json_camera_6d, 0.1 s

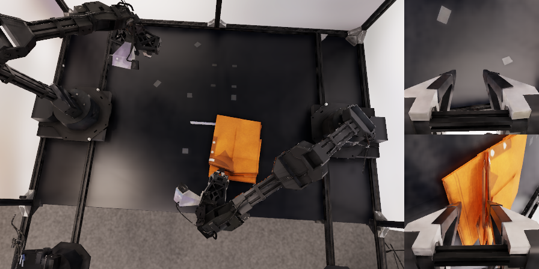R 61 138 885, 24 -56 79, 19 -77 -61, 32. L -206 -281 908, 0 17 99, -98 -22 4, 35. Camera 928, 1 -26 -97
{"right": {"position": [0.061, 0.138, 0.885], "rotation": [-0.953, -0.293, 0.082, 0.186, -0.774, -0.605], "gripper": 0.032}, "left": {"position": [-0.206, -0.281, 0.908], "rotation": [-0.220, 0.961, -0.165, -0.976, -0.217, 0.036], "gripper": 0.035}}

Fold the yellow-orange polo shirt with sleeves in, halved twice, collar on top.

{"right": {"position": [0.059, 0.138, 0.875], "rotation": [-0.953, -0.295, 0.065, 0.199, -0.776, -0.598], "gripper": 0.033}, "left": {"position": [-0.206, -0.281, 0.908], "rotation": [-0.219, 0.962, -0.164, -0.976, -0.216, 0.036], "gripper": 0.036}}
